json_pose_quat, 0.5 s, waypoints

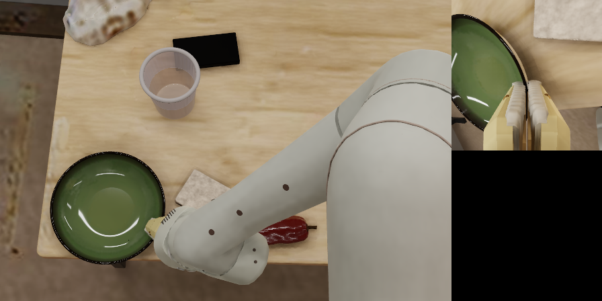R 372 157 31, 25 47 -85, -38 -76 -53, 7. Camera 157 23 1089, 33 2 -94, 5 -100 0
{"arm": {"position": [0.372, 0.157, 0.031], "rotation": [0.267, -0.935, 0.222, -0.069], "gripper": 0.007}}

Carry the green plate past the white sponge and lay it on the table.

{"arm": {"position": [0.372, 0.156, 0.032], "rotation": [0.267, -0.935, 0.225, -0.068], "gripper": 0.042}}
